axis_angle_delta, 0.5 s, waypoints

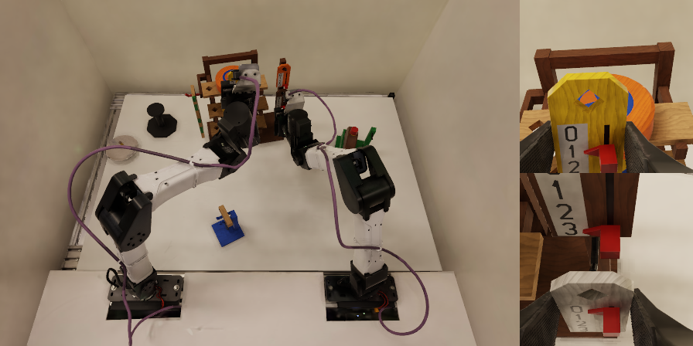R 543 -95 125, 94 22 -26, 22 -98 -2, 39. L 449 48 378, 97 17 16, 18 -98 -6, 40. Camera -166 -8 964, 50 -1 -86, 0 -100 1

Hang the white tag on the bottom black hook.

right position: 1.2 0.2 -0.7; rotation: 0.57 -0.81 0.09 0.2; gripper: 2.8
left position: 0.0 0.0 0.0; gripper: 3.8
